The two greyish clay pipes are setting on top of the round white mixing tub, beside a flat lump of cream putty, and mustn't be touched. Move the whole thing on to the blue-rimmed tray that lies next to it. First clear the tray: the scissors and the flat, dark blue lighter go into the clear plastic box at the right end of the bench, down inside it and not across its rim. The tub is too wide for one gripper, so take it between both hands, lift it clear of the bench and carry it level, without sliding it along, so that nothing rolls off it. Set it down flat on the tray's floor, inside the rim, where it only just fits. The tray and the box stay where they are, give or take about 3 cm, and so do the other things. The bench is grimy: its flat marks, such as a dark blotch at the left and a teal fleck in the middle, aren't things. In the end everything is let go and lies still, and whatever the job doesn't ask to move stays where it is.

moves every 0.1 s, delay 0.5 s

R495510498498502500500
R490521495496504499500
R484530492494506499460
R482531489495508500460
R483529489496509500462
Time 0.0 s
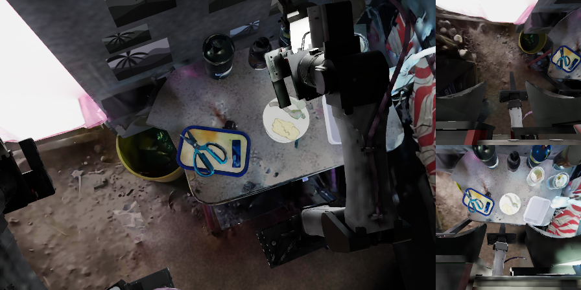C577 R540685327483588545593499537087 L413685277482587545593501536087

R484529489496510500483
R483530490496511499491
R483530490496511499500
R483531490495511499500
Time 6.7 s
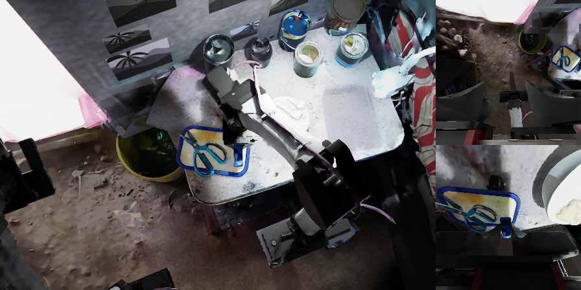C577 R515746311502600506600498499022 L413685277482587545593501536087

R536492490502496500490
R543492487502497500490
R531492490503496501490
R531493495503495501490
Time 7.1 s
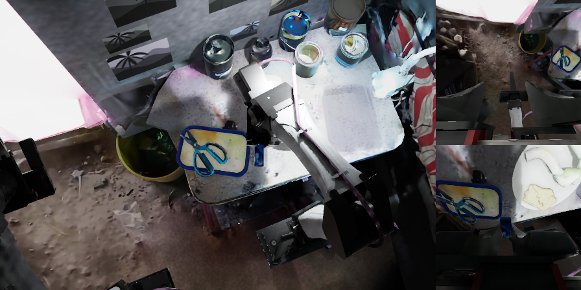C577 R527738309500599511600500497022 L413685277482587545593501536087

R536494499502496501490
R544495500502496500490
R531495499502495500490
R529495506502494500490
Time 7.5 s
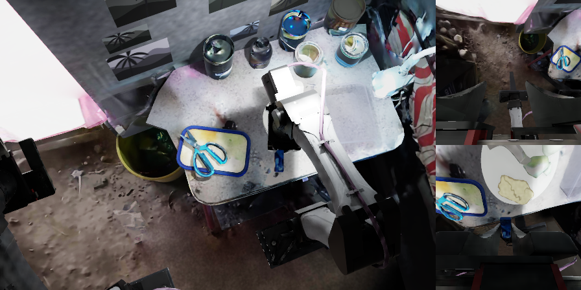C577 R540737306501599511600499496022 L413685277482587545593501536087

R530495515502494501490
R536496523502496500490
R526493522504495500490
R523492528505495500490
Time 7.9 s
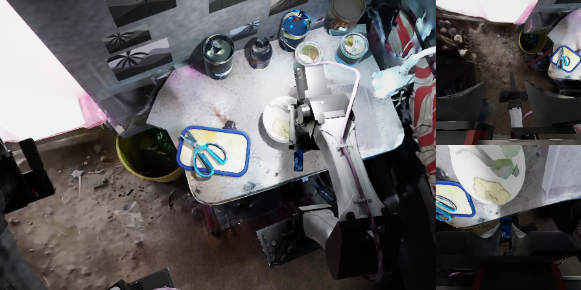C577 R552736307501599512600499495022 L413685277482587545593501536087

R524491535505496500490
R528493542505497500490
R521493531505497500490
R521492531505497500490
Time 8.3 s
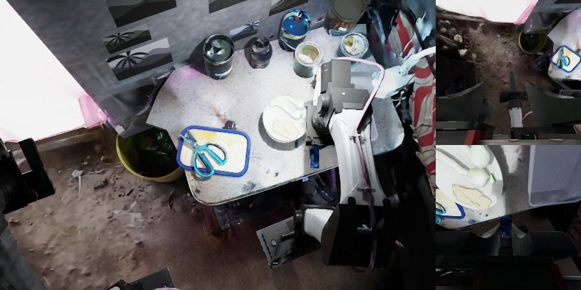C577 R560738310501600509600500495022 L413685277482587545593501536087

R524491535505497500490
R529493542505498500490
R522493531504498500490
R522496531505498500490
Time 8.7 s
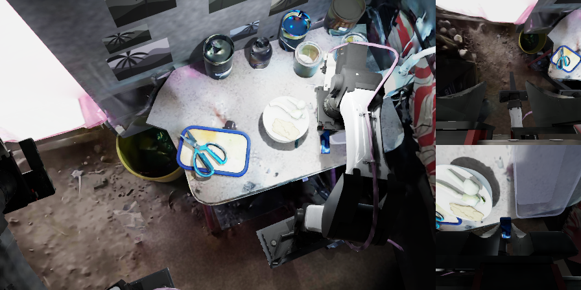C577 R567738320500600509600500497022 L413685277482587545593501536087

R524497535505498500490
R529501540505499500490
R522499529504499499490
R515510518504499499490
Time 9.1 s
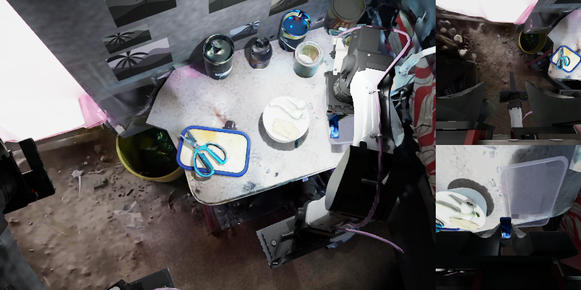C577 R573739330500600510600500498022 L413685277482587545593501536087

R510517512505499499490
R509523507
R506526498
R506519497
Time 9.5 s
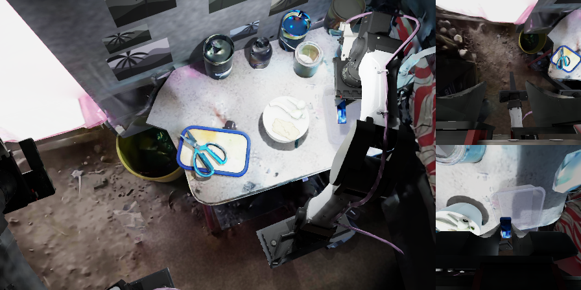C577 R579742339500599510600500498022 L413685277482587545593501536087

R505514498
R505511499
R505512499
R505511498
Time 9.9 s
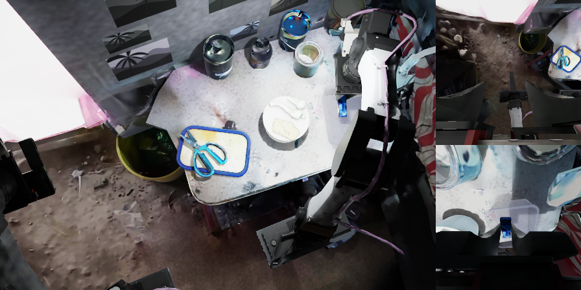C577 R580749343501599515600499499022 L413685277482587545593501536087

R505510498
R505509498
R505509498
R505508498
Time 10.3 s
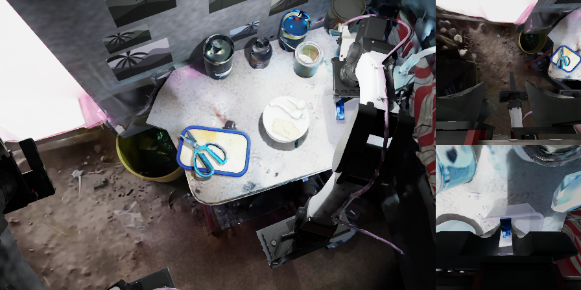C577 R580753343501599515600499499022 L413685277482587545593501536087

R505505498
R505502498
R505500498
R505500499
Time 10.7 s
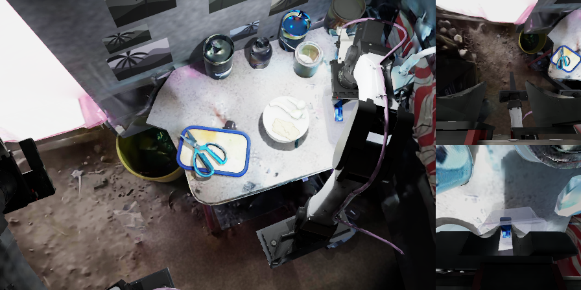C577 R580756343501599515600499499022 L413685277482587545593501536087

R504500499
hold
hold
hold
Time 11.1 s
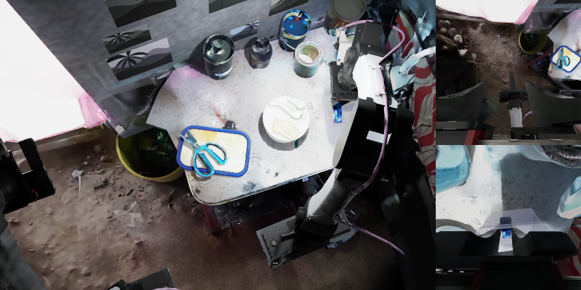C577 R580758343501599514600499499022 L413685277482587545593501536087

hold
R500500500500500500514
R500500500500500500509
R500500500500500500507
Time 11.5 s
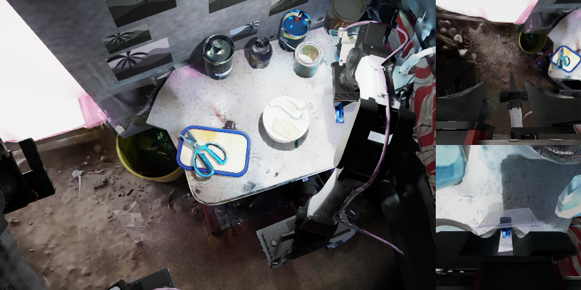C577 R582758343500599515600500499022 L413685277482587545593501536087

hold
hold
hold
hold
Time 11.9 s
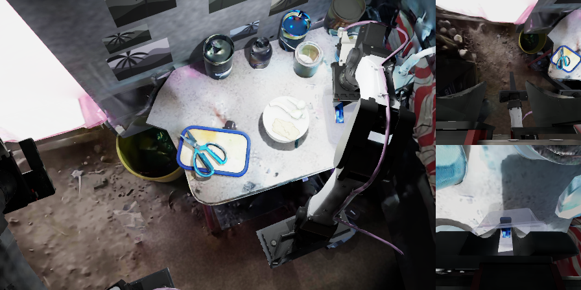C577 R582758343500599515600500500027 L413685277482587545593501536087

R502489505502500499500
R503478509504500499500
R503455509503496499500
R504434512504492498500
R502421515506489498500
R498417513508486498500
R483436506508486498516
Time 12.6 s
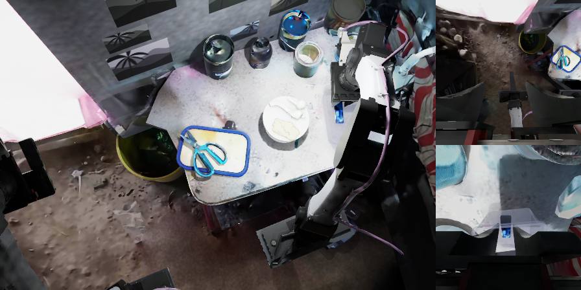C577 R581757342500599513600500500031 L413685277482587545593501536087

R470457500508487498516
R459472493505487498510
R455482487502489499500
R455488482500490500500
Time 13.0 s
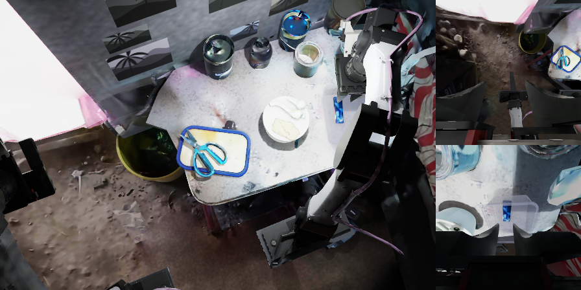C577 R581739342497600508600502507031 L413685277482587545593501536087

R456491481500492500500
R469491486501496499500
R469491486502497499500
R466492485502496499500
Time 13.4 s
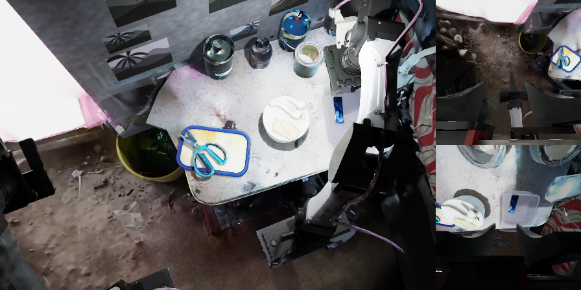C577 R572730341497599512598500521047 L413685277482587545593501536087

R458492483502494499500
R470491488502497499500
R471491488502498499500
R468493486502497499500
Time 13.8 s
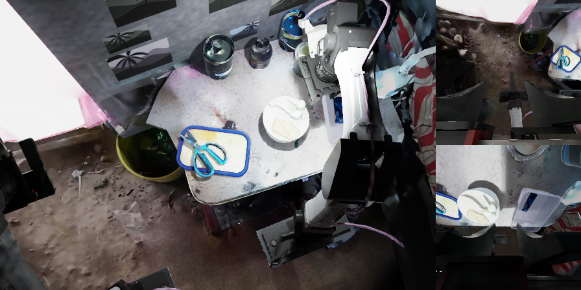C577 R561730336495599510595502530047 L413685277482587545593501536087

R460493482502495498500
R472492487502497498500
R473492488503498499500
R469493485502498499500
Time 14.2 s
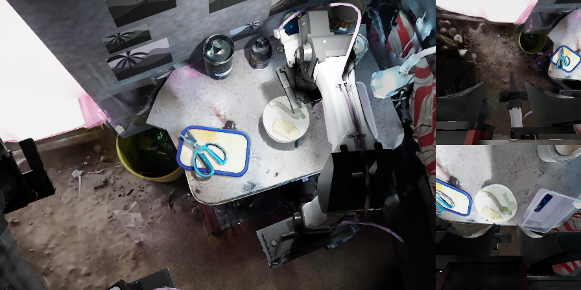C577 R550730331494599508593503537047 L413685277482587545593501536087

R461493482502495499500
R472493487502498499500
R473493487502498499500
R470493485502498499500
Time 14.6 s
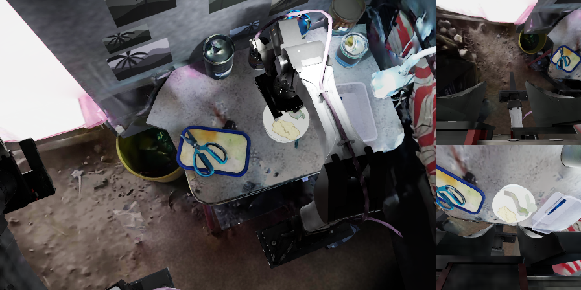C577 R539731326493600507590503544047 L413685277482587545593501536087

R462494481502495499500
R473494487502498499500
R473496488502498499500
R469498488501497499500
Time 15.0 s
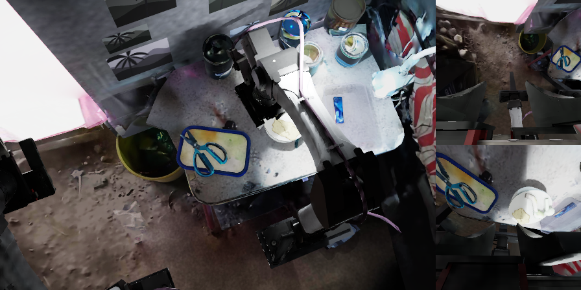C577 R528731322493600505587504550047 L413685277482587545593501536087

R460500485501495499500
R470500492502497499500
R471505496503497500500
R470511497503497501500
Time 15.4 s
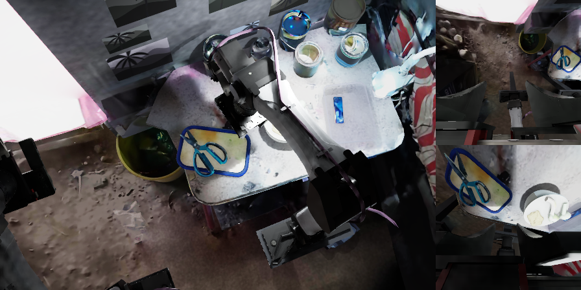C577 R518731316492600504583504555047 L413685277482587545593501536087

R467517493502495500500
R477514492501496499500
R484516492500497498500
R489516494500498498500
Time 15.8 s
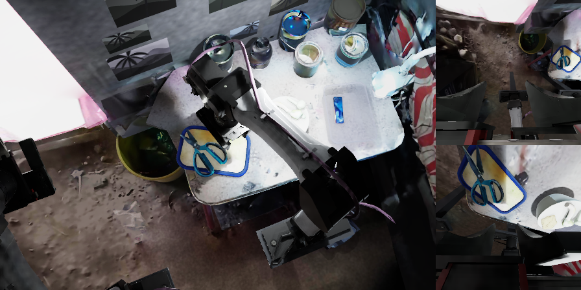C577 R508733311493600502579505561047 L413685277482587545593501536087

R489518494500498498500
R491516493500498498500
R492512494
R494509494500498498500
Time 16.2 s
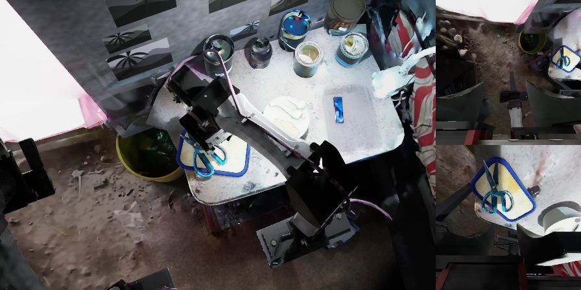C577 R500738309491600503575505566047 L413685277482587545593501536087

R494508495
R494508495
R494509495500498499500
R494509495
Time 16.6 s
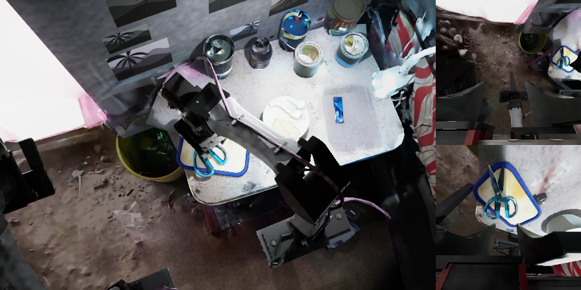C577 R497744308491600502573505568047 L413685277482587545593501536087

R496506495
R496503495
R497501496
R497501496
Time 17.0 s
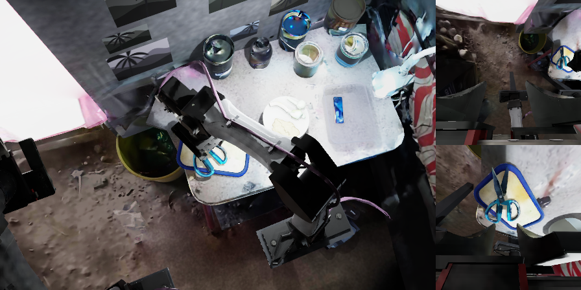C577 R495746308491600501572505570047 L413685277482587545593501536087

R497501496
R497501496
R498501497
hold
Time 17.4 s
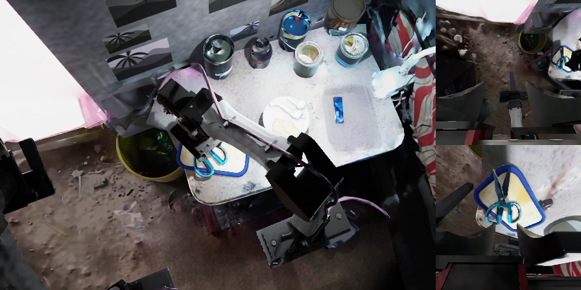C577 R495748307492600501571505570047 L413685277482587545593501536087

hold
hold
hold
R499505500
R498510500500498500500
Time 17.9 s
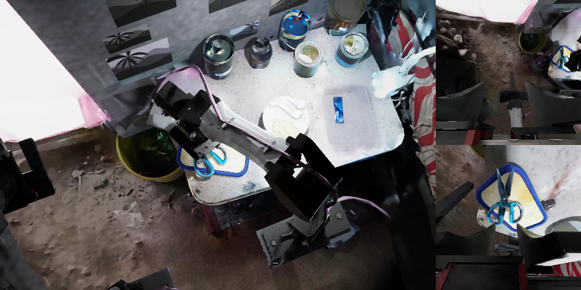C577 R494748306492600501571505570047 L413685277482587545593501536087

R499515499
R500516499499498500500
R500514499
R500509499
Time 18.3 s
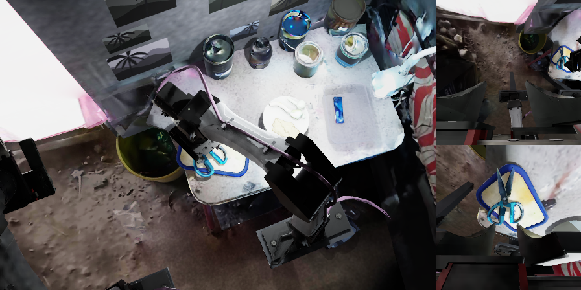C577 R494748306492600501571505570047 L413685277482587545593501536087

R501507499
R500506499
R501508499
R501508500
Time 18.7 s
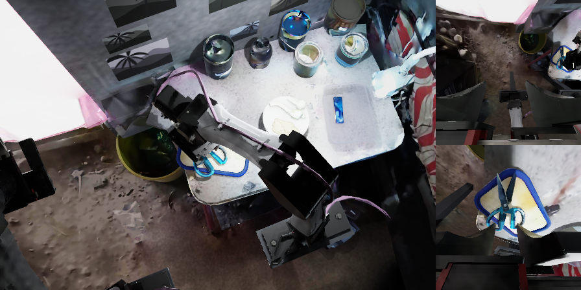C577 R493753306492600501571505570047 L413685277482587545593501536087

R501508500
R500505500
R501502500
hold
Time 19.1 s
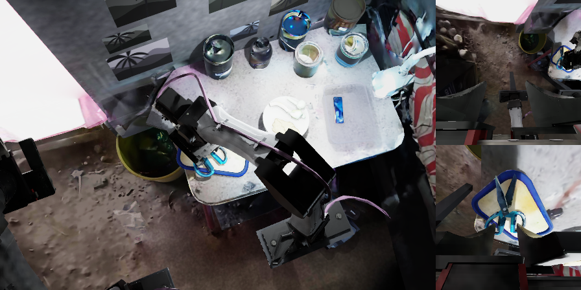C577 R493756306491600501571505571047 L413685277482587545593501536087

hold
hold
R500499500499498501460
R500499500499498501460
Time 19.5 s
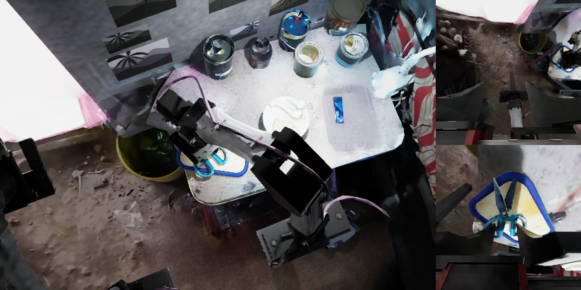C577 R493758306492600501571505571047 L413685277482587545593501536087

R500499500499499501470
R500499500499499501470
R500499500499500500470
R496491503501500502490
R492482507502500503490
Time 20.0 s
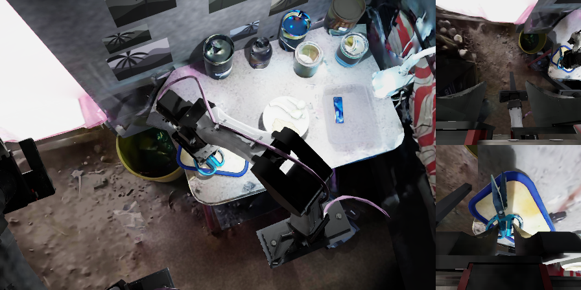C577 R493758306492600501570505571031 L413685277482587545593501536087

R492460507504505503490
R490441509507509504490
R498428511510515506490
R506422513514520507490
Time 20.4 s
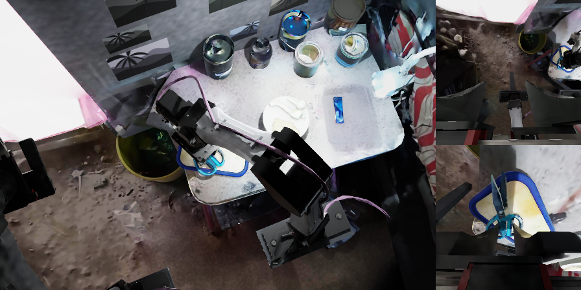C577 R493758306492600500569506572031 L413685277482587545593501536087

R506443512512516506490
R502466513510512504490
R500484511507508502490
R501488509505506501490
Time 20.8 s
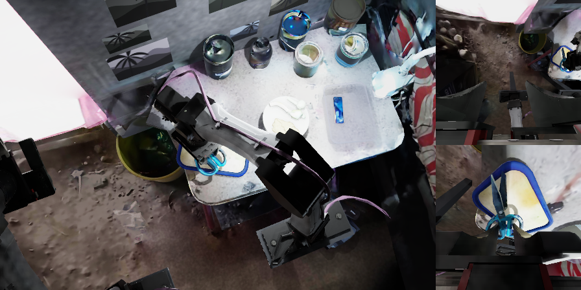C577 R494748305493600499572506569031 L413685277482587545593501536087

R501488509505505501490
R501488509505504501490
R500489508504504502490
R500490506504502502490
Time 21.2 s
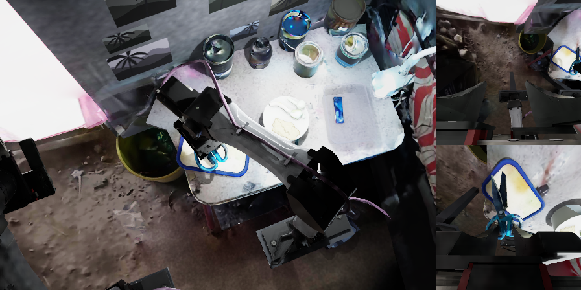C577 R495736305490599506579505562031 L413685277482587545593501536087

R500493503503501501490
R499495502
R499499500
hold
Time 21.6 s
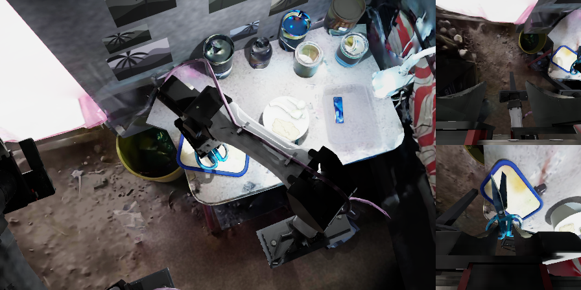C577 R496735307490599508581503559031 L413685277482587545593501536087

hold
hold
hold
R515498499500503500490
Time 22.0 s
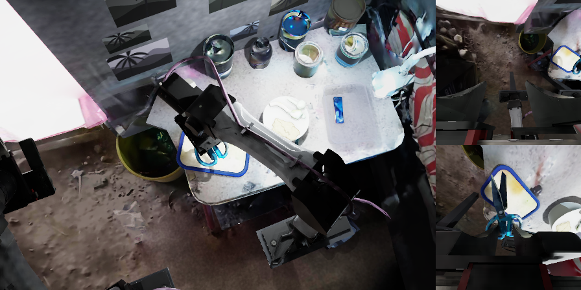C577 R495733308489599511581502558031 L413685277482587545593501536087

R530495499502507500490
R543493498503510500490
R533497497502508499490
R534503497500508498490
R539508496499508497490
R547508496500510498490
R534505496501506498490
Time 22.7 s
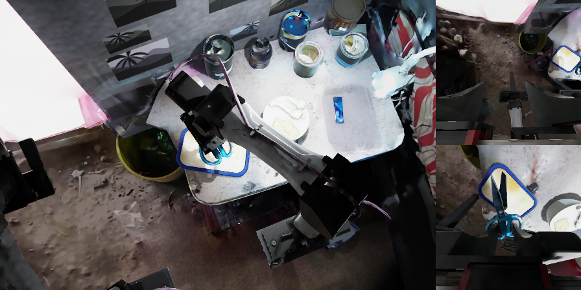C577 R502730308488598515585503553031 L413685277482587545593501536087

R534505496501505498490
R538508496500505498490
R546508496500507498490
R533507497500503498490
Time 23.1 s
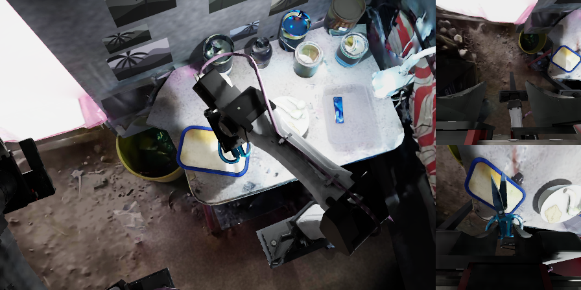C577 R511729309489598518589502545031 L413685277482587545593501536087

R532507497500503498490
R537509496499504498490
R545508496499506498490
R531507496
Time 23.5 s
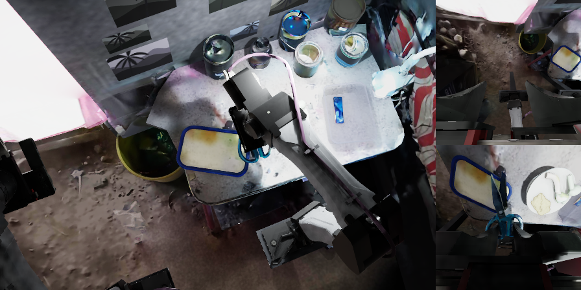C577 R525728309491597523594501533031 L413685277482587545593501536087

R529508497498501499490
R534510499498503500490
R541510500499505500490
R526509500
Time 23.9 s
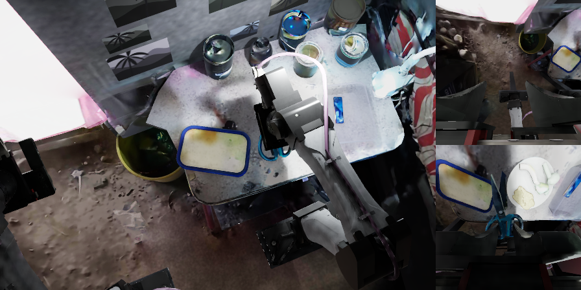C577 R538727310494596528597499523031 L413685277482587545593501536087

R524509503499500501490
R528510507500502502490
R536511511500504502490
R523512507498501503490
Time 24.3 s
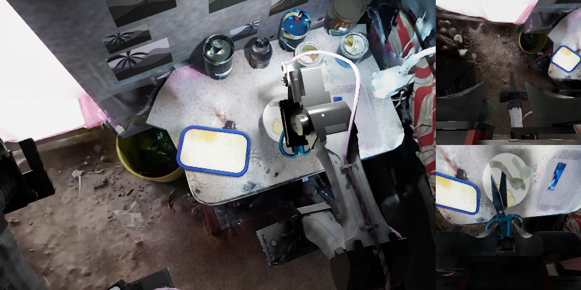C577 R548727312498596530599497515031 L413685277482587545593501536087

R521512510498500503490
R525509516500502503490
R533508521501504503490
R522506517501502503490
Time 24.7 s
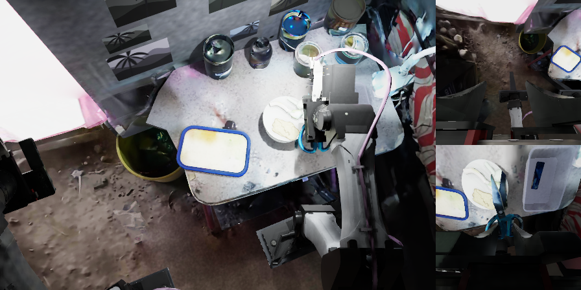C577 R561727315503594534600495504031 L413685277482587545593501536087

R522505518502502503490
R526505521503503503490
R531506524503505503490
R523507518502503503490
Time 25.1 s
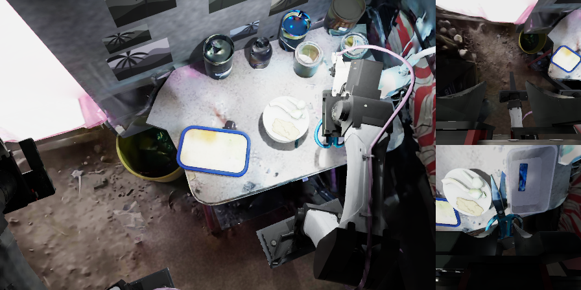C577 R570729318504594533600496498031 L413685277482587545593501536087

R514514513502502503490
R508518511502502503490
R505522507501502504490
R501527501498503505490
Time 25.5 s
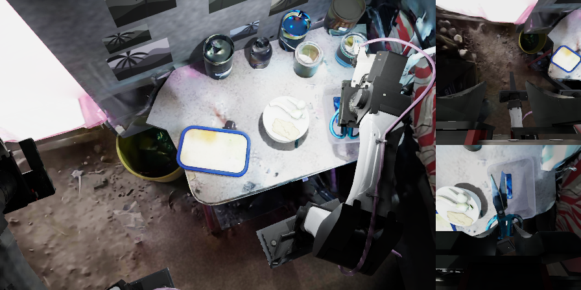C577 R579730324507593535599496490031 L413685277482587545593501536087

R499528498497503506490
R498526498498503506490
R498524497498503505490
R497524497497503505490
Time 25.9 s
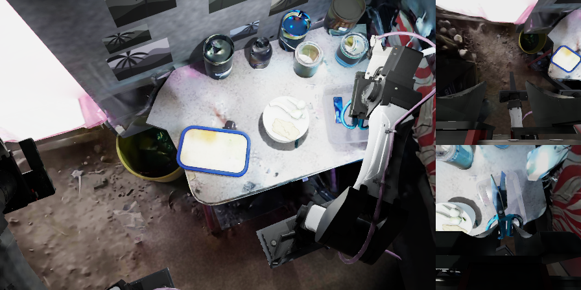C577 R586731330511591541599495485031 L413685277482587545593501536087

R498524497497502505490
R498523497497502505490
R497521496497502505490
R496518496497501505490
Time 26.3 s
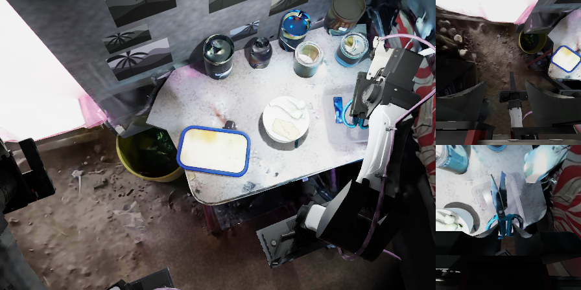C577 R587734330512590541598496482031 L413685277482587545593501536087

R496517495497501505490
R496516495497500505490
R496516495497500505490
R495516496497500505490
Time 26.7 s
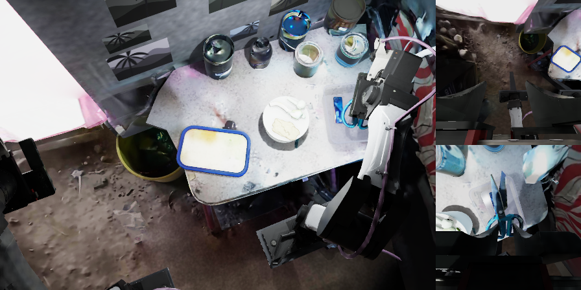C577 R588737331512590541598496479031 L413685277482587545593501536087

R495513497497500504490
R497507499
R499502500
hold
